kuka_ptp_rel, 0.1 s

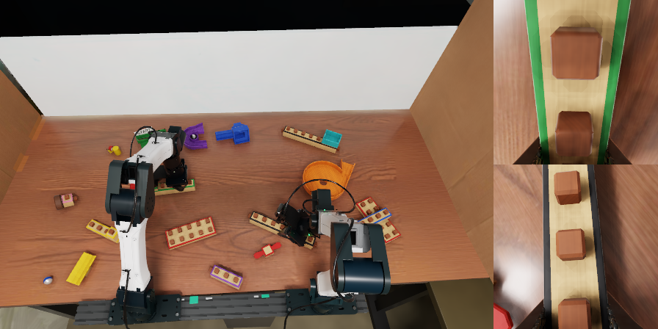R joints -3 82 25 -18 -38 -58, 223 -168 19, 25 58 -78, 89 -46 -5, 32. L joints -10 127 95 -60 1 -107, 407 185 25, -3 0 -100, 99 11 -3, 32. Camera -150 -30 964, 56 -2 -83, -4 -100 0

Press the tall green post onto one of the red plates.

R: GRIP(0.0)
L: PTP_REL {A1 -0.19, A2 -1.64, A3 -1.29, A4 -0.67, A5 0.08, A6 3.19}
L: GRIP(0.0)
